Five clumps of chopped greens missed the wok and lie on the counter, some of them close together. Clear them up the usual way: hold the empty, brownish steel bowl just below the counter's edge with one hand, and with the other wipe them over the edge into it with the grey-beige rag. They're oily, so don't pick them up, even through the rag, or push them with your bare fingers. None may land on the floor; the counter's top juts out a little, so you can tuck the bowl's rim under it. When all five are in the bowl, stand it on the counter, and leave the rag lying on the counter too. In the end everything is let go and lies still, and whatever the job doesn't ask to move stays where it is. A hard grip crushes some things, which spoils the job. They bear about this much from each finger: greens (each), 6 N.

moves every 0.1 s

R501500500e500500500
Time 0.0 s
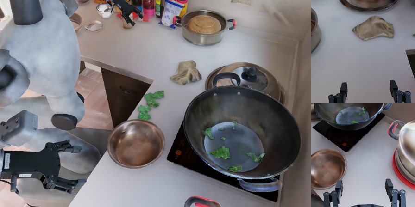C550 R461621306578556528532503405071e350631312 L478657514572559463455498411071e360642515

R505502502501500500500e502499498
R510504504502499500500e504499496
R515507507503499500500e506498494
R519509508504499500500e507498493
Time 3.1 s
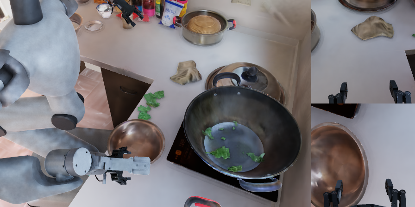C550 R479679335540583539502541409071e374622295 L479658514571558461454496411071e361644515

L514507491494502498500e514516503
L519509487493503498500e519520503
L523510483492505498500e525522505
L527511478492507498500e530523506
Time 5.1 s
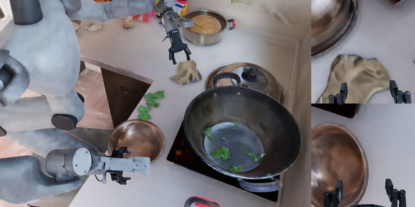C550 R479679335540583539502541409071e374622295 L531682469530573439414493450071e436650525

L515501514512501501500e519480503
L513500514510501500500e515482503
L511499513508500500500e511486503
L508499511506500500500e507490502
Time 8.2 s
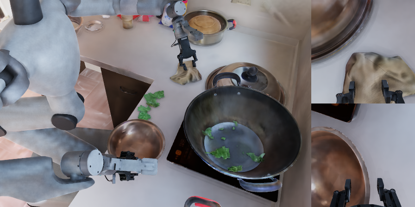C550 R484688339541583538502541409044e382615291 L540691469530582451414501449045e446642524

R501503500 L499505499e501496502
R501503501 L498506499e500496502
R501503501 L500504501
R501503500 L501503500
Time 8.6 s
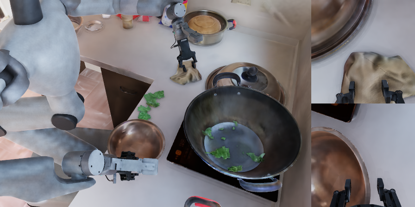C550 R484689339540583538502541409044e383615291 L540693469529582451414501450045e446641525

R501503500 L501503499
R501503500 L500504498
R501503501 L500504498
R502504501 L499505499
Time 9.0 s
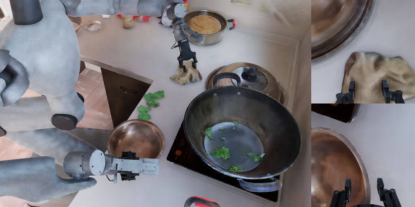C550 R485690340541583538502541409044e384614291 L541693468530582451414501449045e446641524

R501504500 L499505499
R501503500 L499506499
L498505499
L498505499
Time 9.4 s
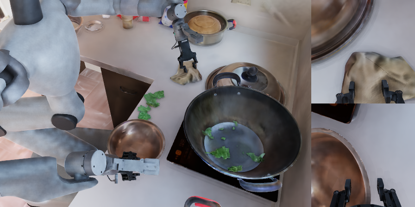C550 R485691340540583538502541409044e385614291 L541694468530582451414501449045e446642524

L498505500
L498504500
L498503500
L498503500
L499502500
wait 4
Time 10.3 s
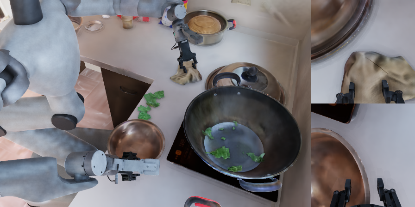C550 R485691340540583538502541409044e385614291 L541694468530582451414501450045e446642524

R500500500500500500460 L499501500500500500460
R500500500500500500460 L499501500500500500460
R500500500500500500470 L499501500500500500468
R500500500500500500488 L500500500500500500473
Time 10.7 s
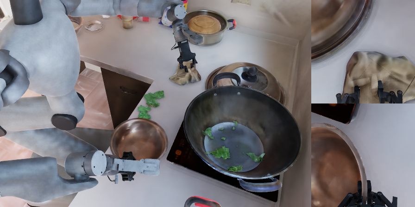C550 R485691340540583538502541409005e385614291 L540695468529582451414501450028e446642524

L500500500500500500473
L500500500500500500473
hold
R499494500
R499488500
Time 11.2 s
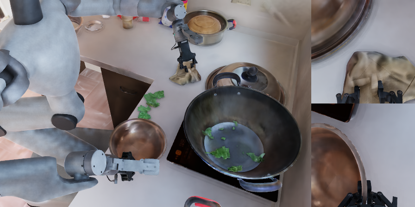C550 R484690340540584538501541409005e384614291 L540695468529582451414501450028e446642524

R502484501
R503489501
R502490500
R501489500
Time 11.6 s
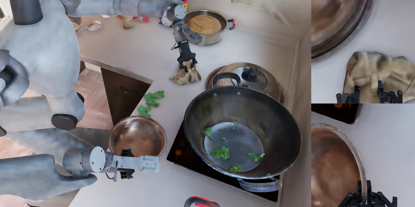C550 R484686339540584538501541409005e383615291 L540695468529582451414501450028e446642524

R502487501
R501488501
R501491501
R502489501 L500497500
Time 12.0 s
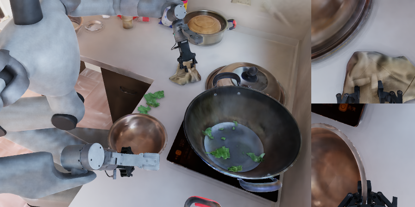C550 R484683340540584538501541409005e383615291 L540695468529582451414501450028e446642524

R501486501 L500494500
R502486500 L500492500
R502486500 L502490500
R501484501 L503488500
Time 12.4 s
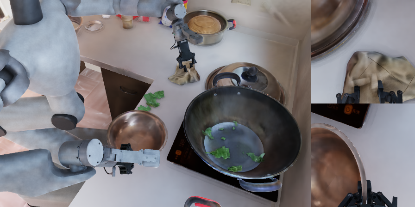C550 R485678339540584538501541409005e382616291 L539694468528583451414499449028e446641524

R502486501 L504487500
R502492501 L504489500
R501497500 L504491500
R501498501 L504493500
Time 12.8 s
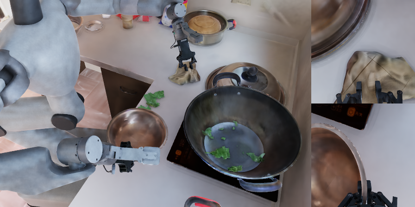C550 R485675340540584538501541409005e382616291 L539693468528583451414499450016e446641525

R501498501 L504493500500500499479
R501498501 L504493500500500499491
R501498501 L503494500499500499491
L502497500499500499491
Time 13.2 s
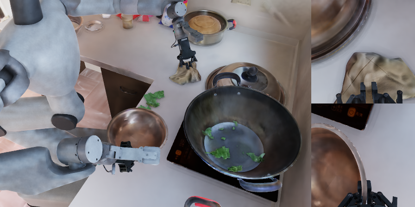C550 R485675340540583538501541409005e382616291 L540691468529582451414500450010e446641525

L501498500
hold
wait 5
R500500500e500500500
R499501500e500502500
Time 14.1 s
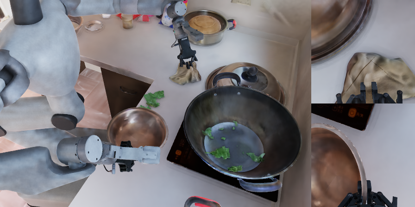C550 R485675340540583538502541409005e382616291 L540691468529582451414500450010e446641525

R499503500500501501496e498505501
R498505500501502501496e498508501
R498505502502502500496e496510502
R498507504502503500496e496513503
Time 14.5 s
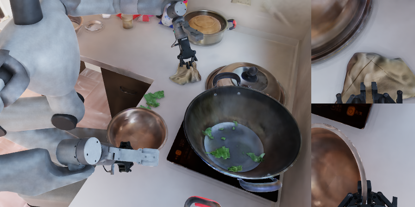C550 R484676340540583539499543410005e381619292 L540691468529582451414500450010e446641525

R499508507503503501496e498516503
R499508512504502501496e500519504
R501507516505501500496e501521504
R502506522506500500496e503523505
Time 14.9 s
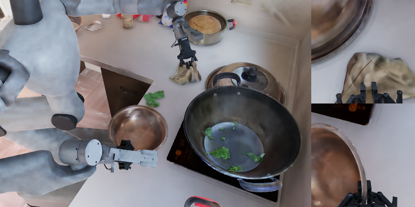C550 R484680346541581542496548412005e381627294 L540691468529582451414500450010e446641525

R502506527506499500496e507525505
R503505533506498500496e511527506
R504503539506496500496e515527506
R504500545506494499496e520527507
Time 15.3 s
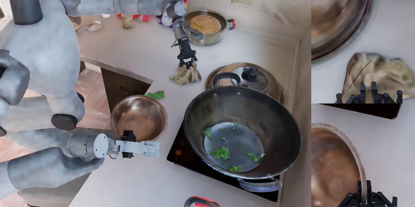C550 R485683360538577550498555417005e386638296 L540691468529582451414500450010e446641525

R504498549505493499496e524526507
R502495552505491499496e528524508
R500492554504489498496e532521508
R498491555502488498496e535517508
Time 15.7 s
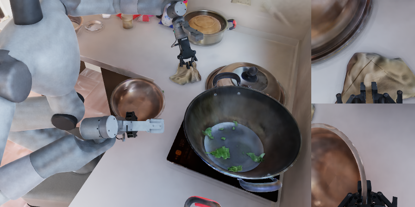C550 R485682378533574559507560420005e395646299 L540691468529582451414500450010e446641525

R495491555501486497496e538513508
R492490552500485497496e539509509
R489492547498485497496e540505509
R487492543496486496496e539501509
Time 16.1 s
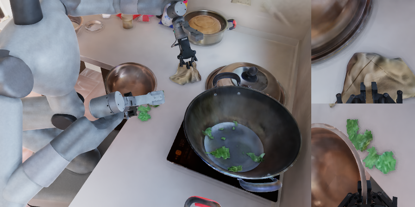C550 R481678401522574564527558423005e412650303 L540691468529582451414500450010e446641525

R485494538495486496496e538498509
R485496533494486496496e537495509
R486498527493487496496e534492508
R486499521493488495496e530490507
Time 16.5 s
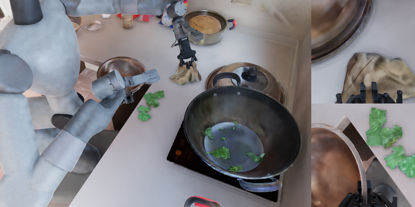C550 R474677413514578561544550425005e426648307 L540691468529582451414500450010e446641525

R487501516493490496496e525490506
R490503511494492497496e521490505
R492502508495493497496e516491504
R495502504496495497496e512493503
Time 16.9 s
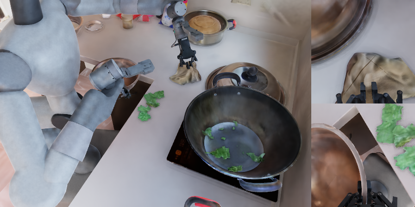C550 R471678417511582556553543427005e434645308 L540691468529582451414500450010e446641525

R497501503497497498496e507496502
R498501501e503498501
hold
hold
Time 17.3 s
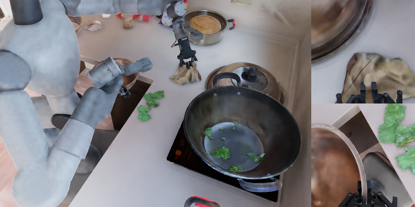C550 R470678418511583555556540427005e436644309 L540691468529582451414500450010e446641525

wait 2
R500503500500501501496e500500500
R498510504500503502496e501499500
R496519507500505504496e503498501
R493528509500507505496e505497501
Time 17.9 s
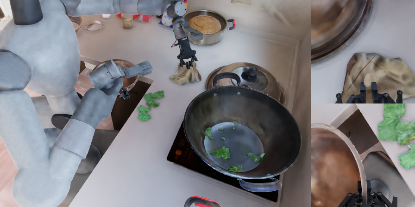C550 R469683420512583555549543424005e437643309 L540691468529582451414500450010e446641525

R492535510499509505496e506496502
R490541509499509505496e508495503
R490544507499509504496e508494503
R490546503499510502496e508494503
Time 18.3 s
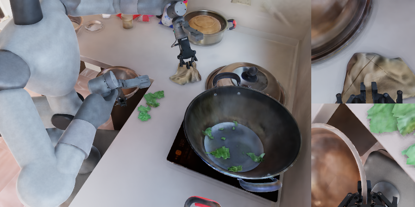C550 R466700424516584552535545418005e439641310 L540691468529582451414500450010e446641525

R490545499500509500496e508494502
R489543495499508498496e507493502
R491538491499507497496e507494503
R490531491500504497496e506494502
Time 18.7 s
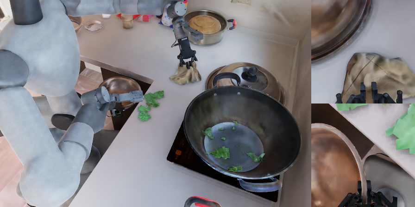C550 R463716422525583550526544414005e442639311 L540691468529582451414500450010e446641525

R493525490500503496496e505495501
R494517492500502497496e504496501
R496510495e503497501
R499504498e501499500
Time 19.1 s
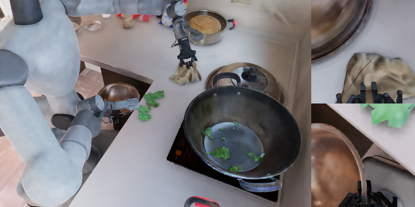C550 R461722419529582550525544414005e444637311 L540691468529582451414500450010e446641525

hold
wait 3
L501499495e502499499
L503497482499500499492e505498497
L504494465498501497492e509497495
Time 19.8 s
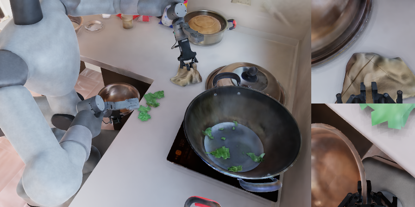C550 R461722419529582550526544414005e444637311 L541691466530582450414500449010e447640524

L502491452497501496492e512496493
L498492445497501497492e514494492
L492494442e516493490
L486498444500501500492e517492490
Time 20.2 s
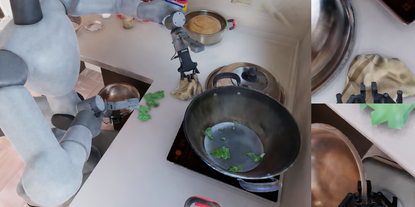C550 R461722419529582550526544414005e444637311 L540689445533578447414501448010e452639521

L481501450501501501492e516490490
L478504460503502502492e515490491
L479505469504502502492e513491492
L483505479504501501492e510493494
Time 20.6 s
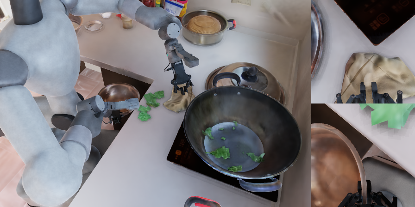C550 R461722419529582550526544414005e444637311 L532692427530581449414499449010e457635518

L489503488503501500492e506495496
L496500495e503497498
L500498498
L501497499
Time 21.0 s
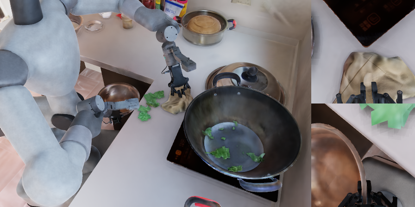C550 R461722419529582550526544414005e444637311 L529693424529582451414500449010e459635517

L501497499
L501497499
L501498499
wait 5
R504500500501502499496 L499501500500498500492
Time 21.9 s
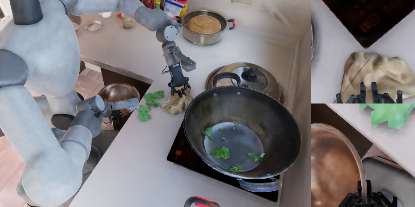C550 R461722419530581550525544414005e444638311 L529692424530582451414501449010e459635517

R509500500501504499496 L497503500500497500492
R511500499500505500496 L494505498500496501492
R511500500500505500496 L494507499500495501492
R510500500500505500496 L494506498500496500492e498500502
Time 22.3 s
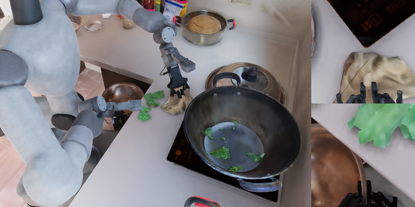C550 R465722419533581548520544412005e444638312 L528693423532582453417500444010e458637517

R510500500500505500496 L493507499500496501492e499498503
R510499500500505499496 L494505502501496500492
R510499500500505500496 L494504503501496500492
R505500501 L489505505
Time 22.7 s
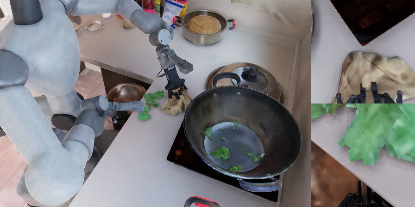C550 R469722418536581546514544411005e444639313 L526694423535582454420501440010e457637517

R502500501 L487504507e493494510
L486504508e493491511
L487503509
L487502508
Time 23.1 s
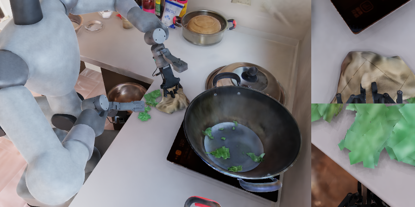C550 R470722419537581546514544411005e444639313 L521694426535582455420501440010e454635521

L487502508
L486503508
L486503508
L486503507e492491510
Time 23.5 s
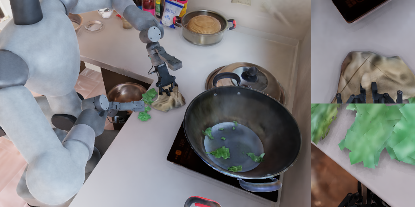C550 R470722419537581546513544411005e444640313 L515694428535582454420501440010e451633525

L486503507e493490510
L487502509
L487502508
L487502508
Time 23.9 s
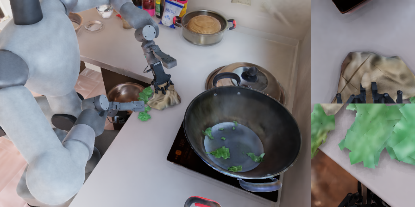C550 R470722419537581546513544411005e444640313 L511694430535582455420501440010e448631528

L485503508
L485504508
L486504507
L490504505
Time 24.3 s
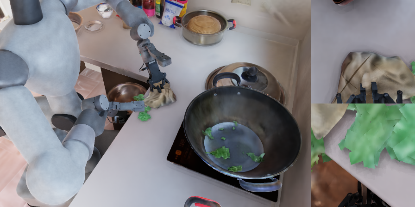C550 R470722419537581546513544411005e444640313 L506694433535582455420501440010e444629531

L491504505
L490504505
L489504506
L490504505
